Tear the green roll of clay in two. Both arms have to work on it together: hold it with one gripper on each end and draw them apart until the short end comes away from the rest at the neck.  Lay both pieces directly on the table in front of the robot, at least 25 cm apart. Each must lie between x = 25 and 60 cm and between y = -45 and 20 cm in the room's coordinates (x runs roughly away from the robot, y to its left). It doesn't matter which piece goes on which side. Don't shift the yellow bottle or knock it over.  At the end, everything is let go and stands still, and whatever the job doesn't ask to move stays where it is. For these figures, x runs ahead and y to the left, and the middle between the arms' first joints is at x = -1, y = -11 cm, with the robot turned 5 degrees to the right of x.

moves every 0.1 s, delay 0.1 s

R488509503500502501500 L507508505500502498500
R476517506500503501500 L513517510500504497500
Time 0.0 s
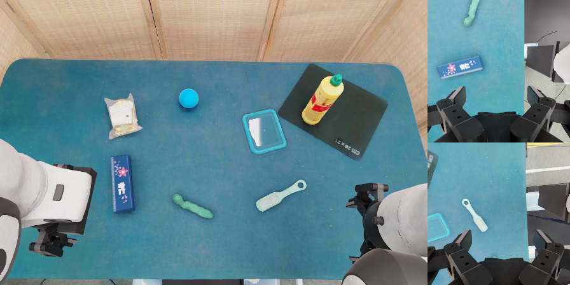C570 R565638255501600501491501400085e555557136 L438644263501600496494496400085e431556148

R476517506500503501500 L513517509500504497500
R469525507500504502500 L517524511499505496500
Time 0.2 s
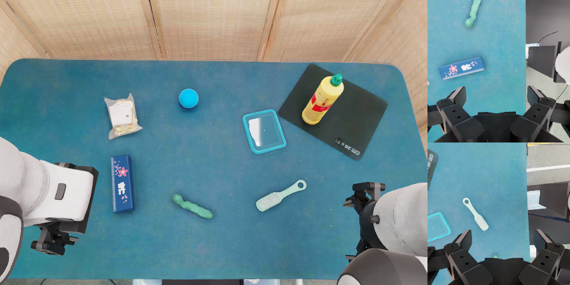C570 R563639256501600502489502401085e555557137 L439645264502600496493497400085e431555149

R465529507500505503500 L520528513498506495500
R462533508500506503500 L522531515498506494500
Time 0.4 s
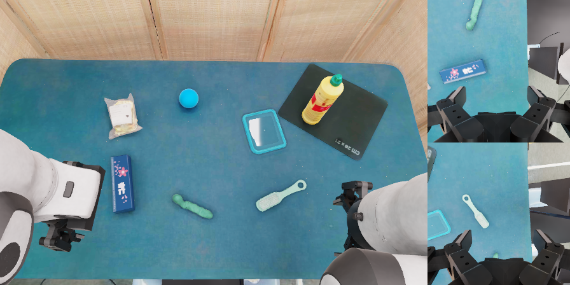C570 R559642257500600502488502401085e555556138 L441647265503600496491497400085e431554152

R459535508499506503494 L524534515498507493494
R458536509499506503494 L524535516498507493494
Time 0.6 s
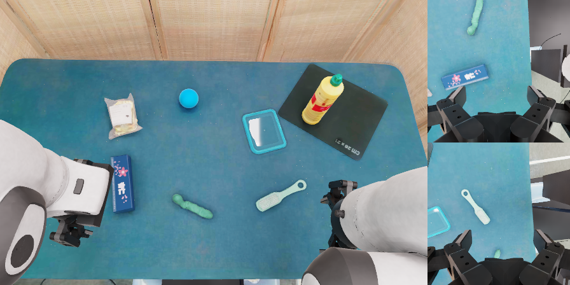C570 R554645259499600503486503401084e555555140 L444651267505600496489497401084e431553156

R459536509499506503500 L523534515498507493500
R459536509499507503494 L522534516498507493494
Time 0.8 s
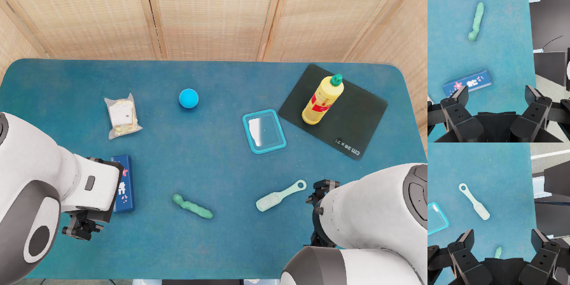C570 R548650260498600503483503401079e555554143 L448655270508600495485496401079e430551161

R459537509499507503494 L522534516498507493494
R459536509499507503500 L522533516498507493500
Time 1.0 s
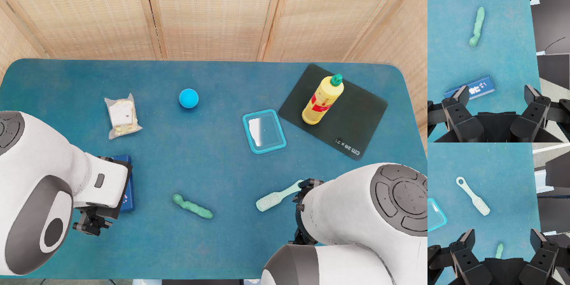C570 R542654261497600503480502402075e555552147 L451659271510599494482496402075e430550166

R459537509499506503494 L522533517498507493494
R459538509499507503494 L523533518499507494494
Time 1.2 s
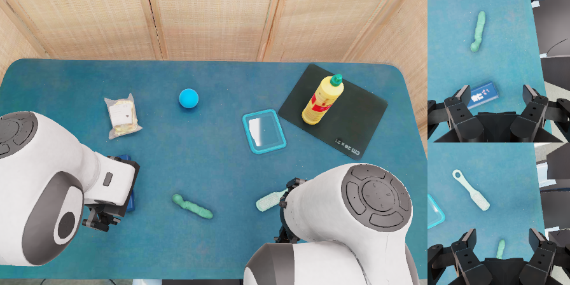C570 R537658263496600503477502403072e554551151 L454663273513599494479496402072e431549171

R460538508499507503500 L522533518499507494500
R460538508499507504494 L522534518499507494494
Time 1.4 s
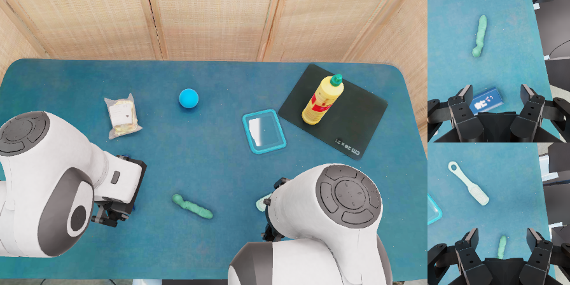C570 R531663264495600504475503403067e554550156 L457668275516599493476497403067e431548176

R460539508499506504494 L522534518498507494494
R461538509499506504500 L521534518498506494500
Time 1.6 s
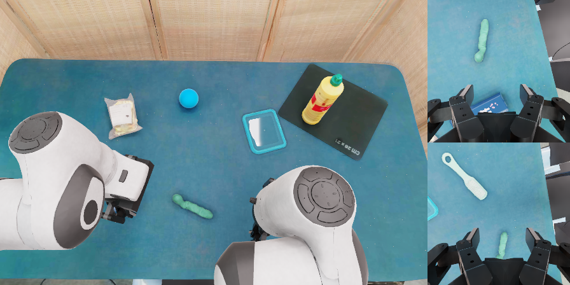C570 R526667266494600504472503404063e553549161 L460672277518598492473497404063e432548181

R460539509499507503500 L521535517498507494500
R459539510498507504500 L521537517499507494500
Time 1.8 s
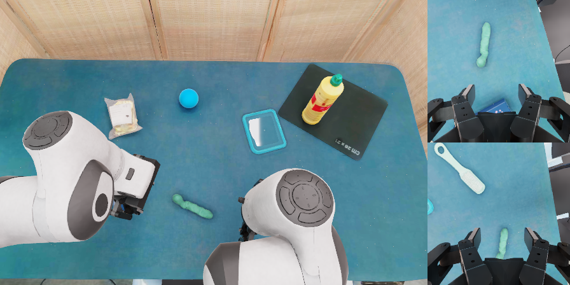C570 R521672266493600505469503405061e552548166 L463676278520597491470498405061e434548187

R459539511498507504500 L520537516499507494500
R460540511498506504500 L520538515499507494500
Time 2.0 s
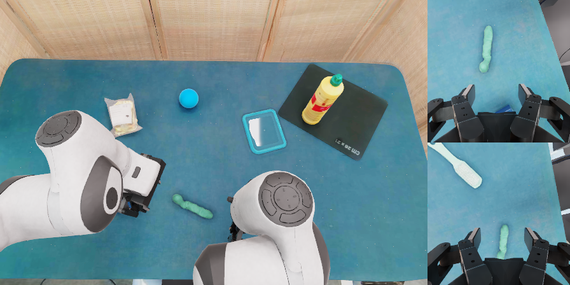C570 R516677268492600506466503406061e551548172 L466680280523597490467498406061e435549193

R463540511498506504500 L518536513499506495500
R467538510498505503500 L516533512499506495500
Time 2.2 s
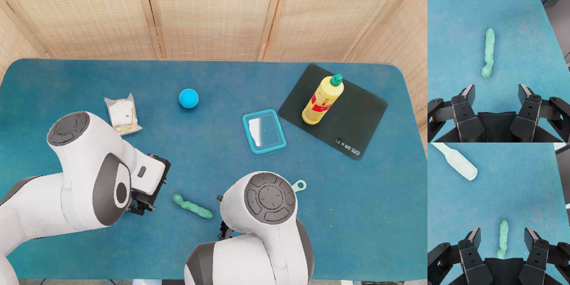C570 R511682269491599506464502407061e550549179 L469685281525596489464499407061e437549198

R472534509499505502500 L514529511499505496500
R478530508499504502500 L512525509500504497500
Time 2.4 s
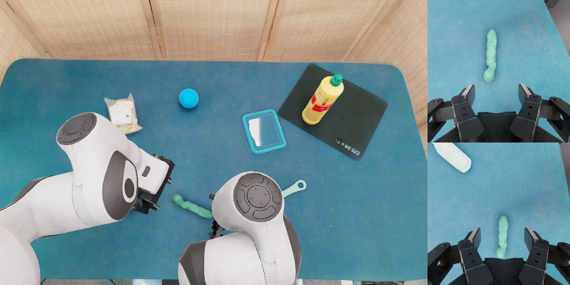C570 R507686270489599506461501408061e549549186 L471689282527595487462499408061e439551203

R483526506499503501500 L510522507500503497500
R487522505 L509519505500503498500
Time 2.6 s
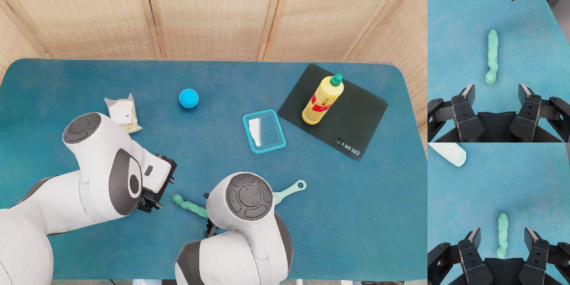C570 R504690271488599506459501409061e549550191 L472692283528595487460499408061e440552207

R489519504500502501500 L508516504500503498500
R490516504 L507514504500503498500
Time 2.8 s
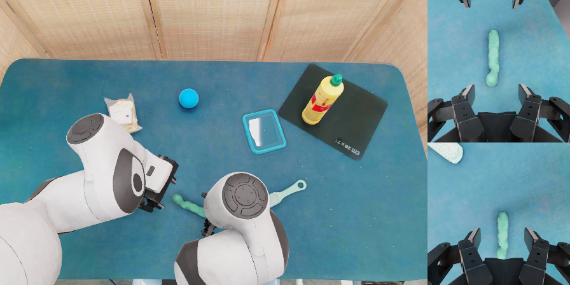C570 R503693271488599506458500409061e548551195 L473694283529595486459499409061e441553209

R491515503 L507513504
R491515502 L506513503
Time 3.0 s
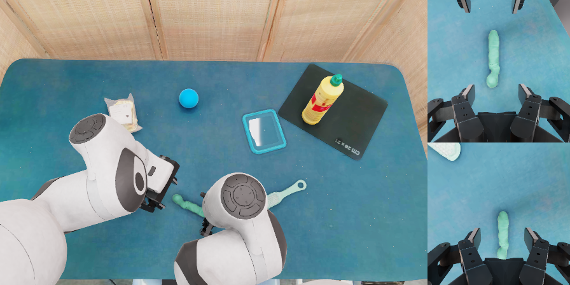C570 R502694272488599506458500409061e548552196 L473695283529594485458499409061e441553210

R492515502499501500500 L506513503501502498500
R493513502 L506512503
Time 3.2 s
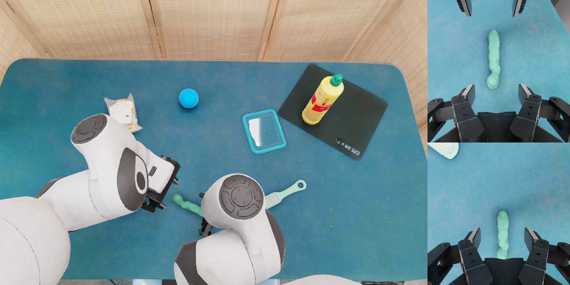C570 R501695272488599506457500410061e548552198 L474696283530594485458499409061e442553211

R495510502 L505510503
R496508503 L504508503
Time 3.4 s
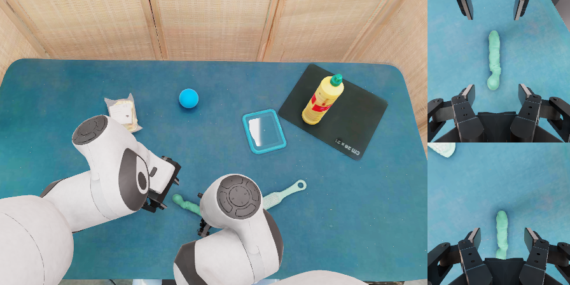C570 R501696272488599505457499410061e548553199 L474697283530594485457500410061e442554212

R497506503 L503507503
R498506502 L503506503
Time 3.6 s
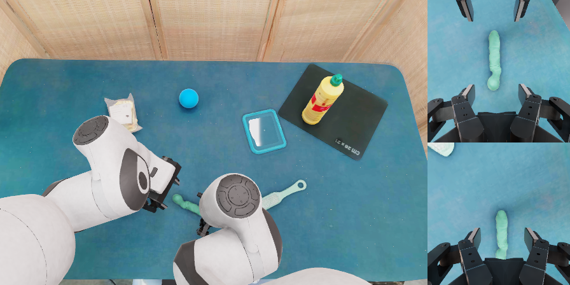C570 R500697272487599505457499410061e548553200 L474697284531594485457500410061e442554212

R498506502 L502505502
R498506501 L502505501
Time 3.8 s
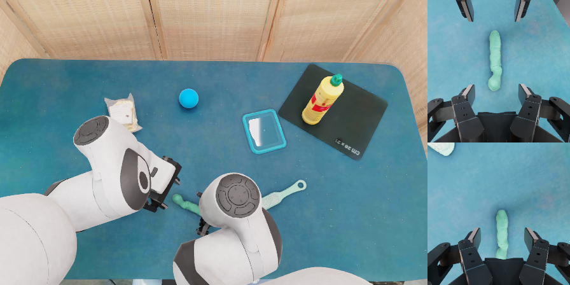C570 R500697272487599505457499410061e548553200 L475697284531594485457500410061e443554213

R498506501 L502504501
R498506501 L501504501
R498506502 L501504501
R498506502 L501504501
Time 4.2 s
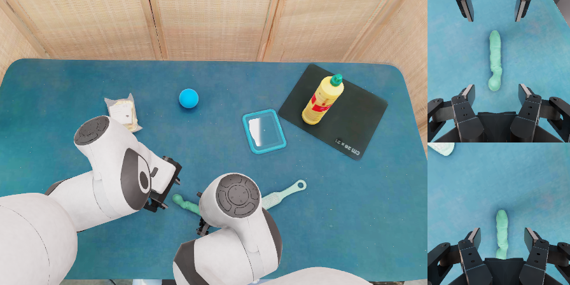C570 R500697272487599505457499410061e548553200 L475697284531594485457500410061e443554213

R498506501 L501504501
R498505501 L501504501
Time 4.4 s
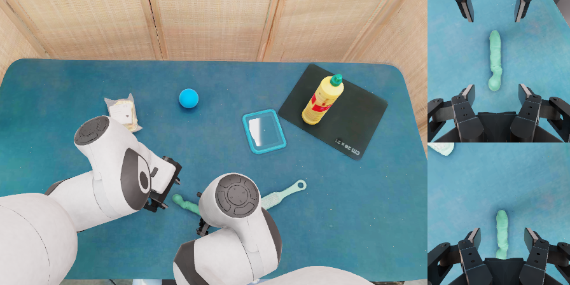C570 R500697272488599505457499410061e548553200 L475697284531594485457500410061e443554213

R499504501 L501503501
R499503501 L501502501
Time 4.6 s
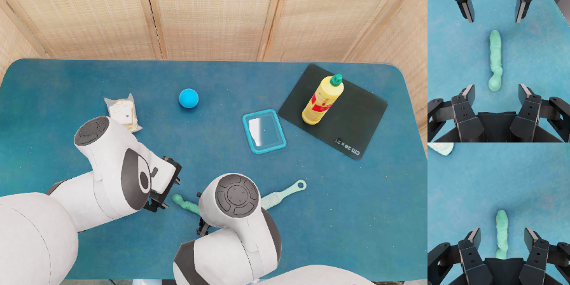C570 R500697272488599505457499410061e547553201 L475698284531594486457500410061e443554213

R499503502
R499503502
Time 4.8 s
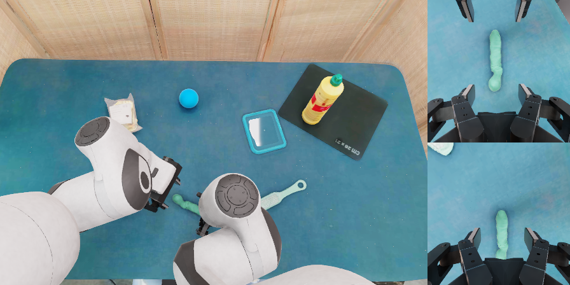C570 R500697272488599505457499410061e547553201 L475698284531594485456500410061e443554214

R499503502
R499503501
R499504501
R499503501
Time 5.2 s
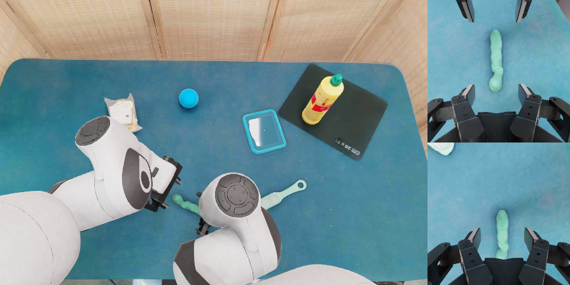C570 R500697272488599505457499410061e547553201 L475698284531594486456501410061e443554214

R499503501
R499502501
R499502501
R499502501
R496514502500501500500 L501512501
R493524502 L501521502500501500500
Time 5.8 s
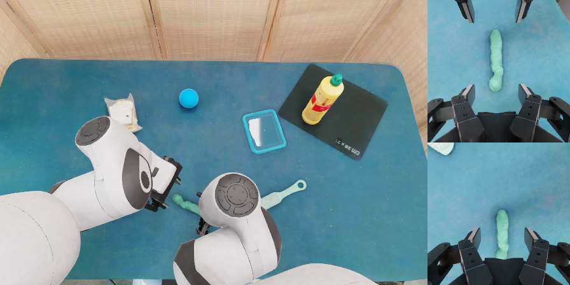C570 R500698272488599505457500410061e547554201 L475698284531594486456501410061e443555214

R492527502 L501524502
R492529502 L503526501
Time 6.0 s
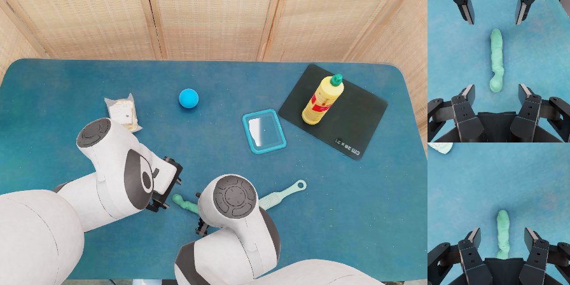C570 R500700272488599506456500410061e547555203 L475701284531594486456501410061e444555216

R494526503 L504524501
R495522504 L505520501
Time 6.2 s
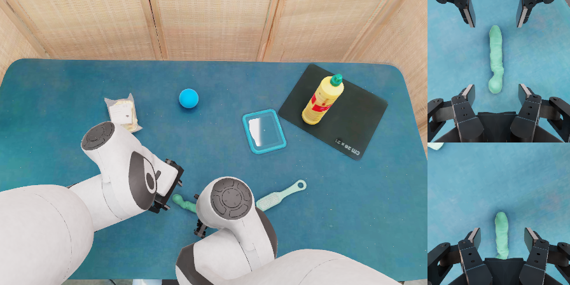C570 R499704272488599506456500410061e546556207 L476704284531594485456501410061e445557218

R496519504 L504516501
R496515503 L503513501
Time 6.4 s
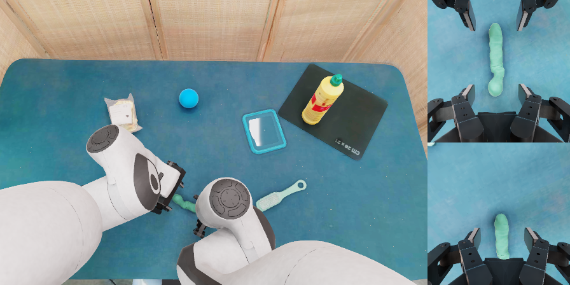C570 R498707272488599505456499410061e545558211 L476708284531594485456500410061e446558221

R496512503 L502510501
R497511503 L502508501
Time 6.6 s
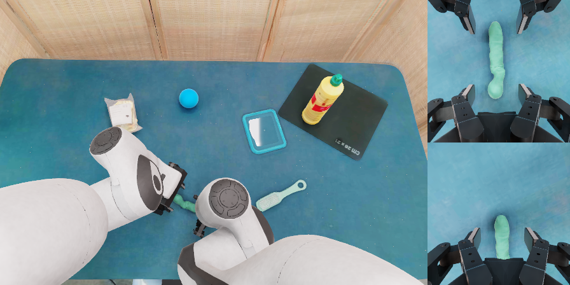C570 R498709273488599505456499410061e545559213 L477710283531594485456500410061e447559222

R497510503 L502508501
R497511502 L502508501
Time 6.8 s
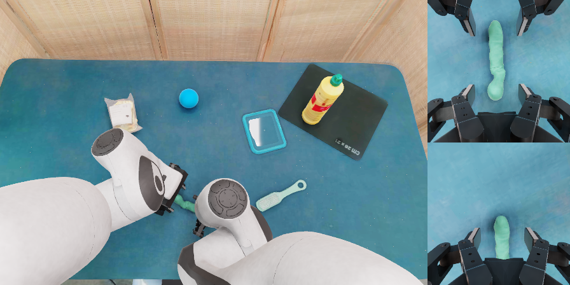C570 R498711273488599505456499410061e544560214 L477711283531594485456500410061e447560223

R498508502 L502506501
R498506502 L501504501
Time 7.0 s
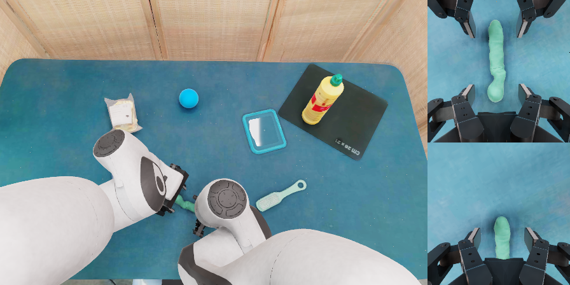C570 R497712273488599505456499410061e543561215 L478712283531594485456500410061e448560224

R498503502 L500502502
R499501502 L499500502
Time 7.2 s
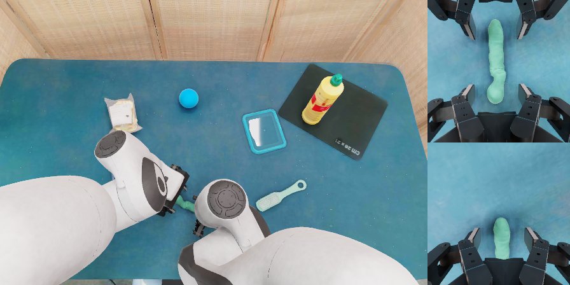C570 R497713273488599505456499410061e543562216 L478713283531594485456500410061e448561225

R499501502 L499500502
hold
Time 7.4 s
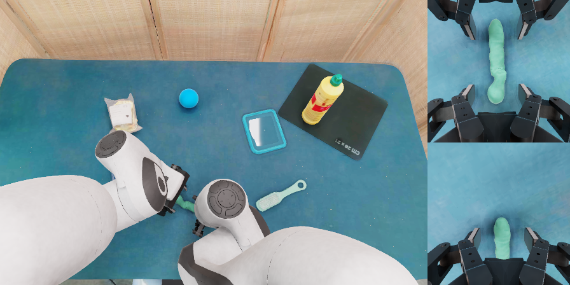C570 R497713273488599505456499410061e543562216 L478713283531594485456500410061e448561225

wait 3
R499501501501501501460 L499500501500500500460
R499500500501501501460 L500500501500500500460
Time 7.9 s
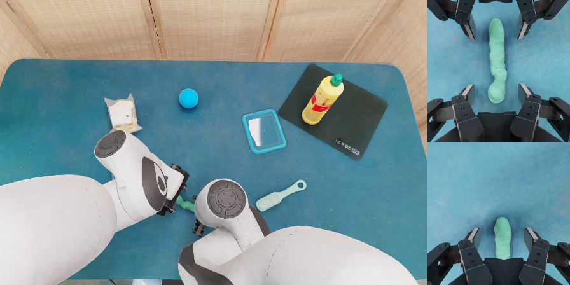C570 R497713273488599505456499410059e543562216 L478713283531594485456501410059e448561225

R500500500500501500460 L500500500500500500460
R500500499500500500460 L500500500500500500460
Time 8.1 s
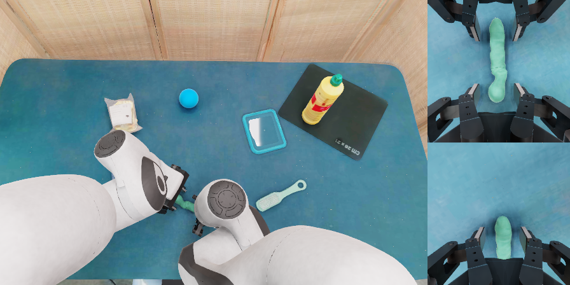C570 R497713274487599506456500410044e543562216 L478713284531594485456501410043e448561225

R500500499500500500461 L500500500500500500461
R500500499500500500470 L500500500500500500470
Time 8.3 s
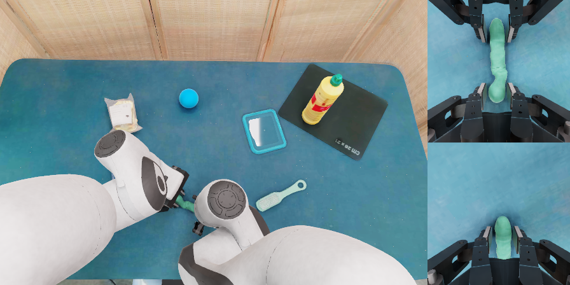C570 R497713274487599506455500411026e543562216 L478713284531594485456501410026e448561225

R501500499500500500478 L500500499500500500477
R501500499500500500479 L500500499500500500477
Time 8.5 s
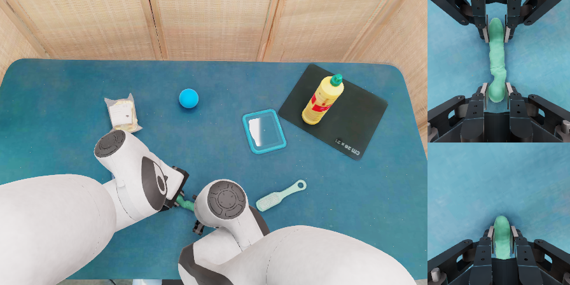C570 R497713274487599506455500411021e543562216 L478713284531594485456501410023e448561225

R501500499500500500479 L500500499500500500477
R501500499500500500479
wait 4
R501494499 L500495499
R501489499 L500490499
R501484499 L499485500
R502479498 L499480500
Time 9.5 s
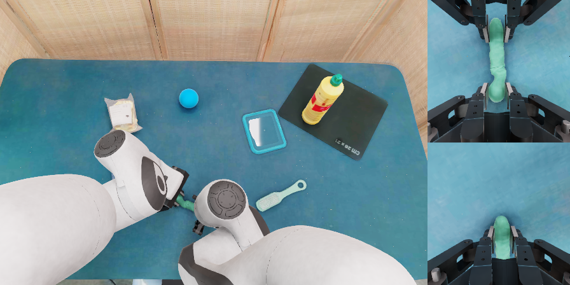C570 R497713274487599506455500411020e543562216 L478713284531594486456501410023e447561225

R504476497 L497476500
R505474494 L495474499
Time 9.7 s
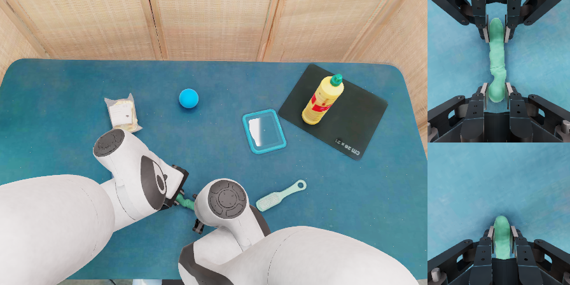C570 R497712275487599507455500411020e543561216 L478711285531594487456502410022e447560224

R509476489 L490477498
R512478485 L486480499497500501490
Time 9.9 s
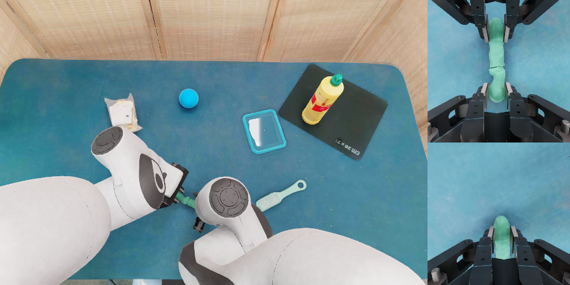C570 R497710275487599508454501411020e544560214 L478709286532594487455503411022e447559223

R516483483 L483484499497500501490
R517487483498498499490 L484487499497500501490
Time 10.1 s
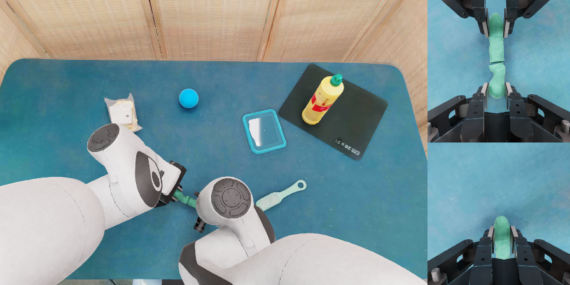C570 R498707275486599508454501411020e545559212 L477707286532594487455503411021e446559222

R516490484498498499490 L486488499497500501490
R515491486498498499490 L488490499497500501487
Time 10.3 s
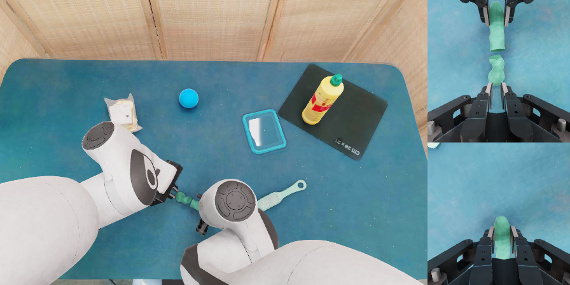C570 R500706273487599508454501411020e546558210 L474706287531594487455503411008e445558221

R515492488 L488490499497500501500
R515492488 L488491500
